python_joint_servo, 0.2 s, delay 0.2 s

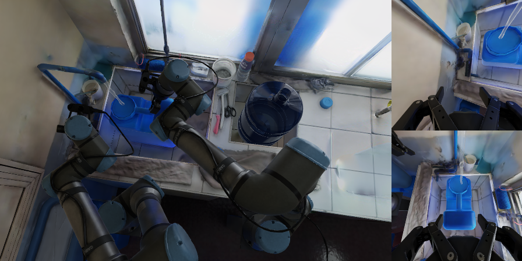R joints -37 -112 -86 -52 104 -34, 487 221 235, 2 43 -90, 100 -3 1, 87. L joints -45 -58 -137 -50 101 44, 311 500 241, 19 42 -89, 9 -91 -41, 88. Camera 69 -9 1245, 29 3 -96, 11 -99 0
right.servo_j([-0.647, -1.953, -1.509, -0.911, 1.814, -0.586])
right.gripper.move(0.087)
left.servo_j([-0.779, -1.010, -2.389, -0.866, 1.765, 0.776])
left.gripper.move(0.088)

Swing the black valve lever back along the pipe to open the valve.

finish()
